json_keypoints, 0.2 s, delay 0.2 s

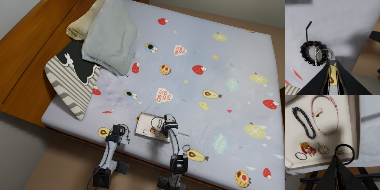R 347 -77 96, -3 7 -100, -25 -97 -6, 3. L 204 277 69, 21 9 -97, -97 -13 -22, 16. Camera 42 16 1375, 41 13 -90, 31 -95 0
{"right": {"points": [351.2, -85.2, 215.8, 350.3, -65.8, 96.8, 344.5, -87.9, 95.4]}, "left": {"points": [178.4, 267.0, 186.2, 186.6, 275.1, 65.3, 221.5, 279.7, 73.4]}}

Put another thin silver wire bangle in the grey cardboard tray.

{"right": {"points": [352.7, -86.1, 197.4, 346.3, -72.1, 78.0, 341.5, -91.5, 77.6]}, "left": {"points": [179.8, 266.4, 184.5, 188.5, 275.9, 63.9, 222.9, 278.7, 71.8]}}
